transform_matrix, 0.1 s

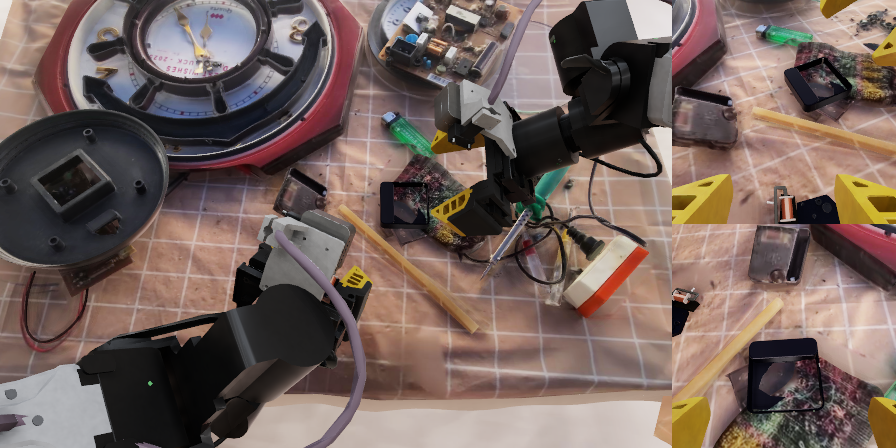R 342 -90 69, -1 77 -63, 100 -3 -5, 80. L 233 32 76, 79 -35 -51, -41 -91 0, 50. Camera 47 5 550, 44 4 -90, 5 -100 -2
right matrix: 0.058 0.998 -0.007 0.342 0.633 -0.032 0.774 -0.090 0.772 -0.050 -0.634 0.069; gripper: 0.080
left matrix: 0.464 -0.408 0.786 0.233 -0.205 -0.913 -0.352 0.032 0.862 0.002 -0.507 0.076; gripper: 0.050

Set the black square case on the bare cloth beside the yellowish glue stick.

right matrix: 0.007 1.000 -0.015 0.347 0.599 0.008 0.801 -0.081 0.801 -0.014 -0.599 0.071; gripper: 0.079
left matrix: 0.456 -0.410 0.790 0.231 -0.219 -0.912 -0.346 0.032 0.863 -0.015 -0.506 0.067; gripper: 0.049
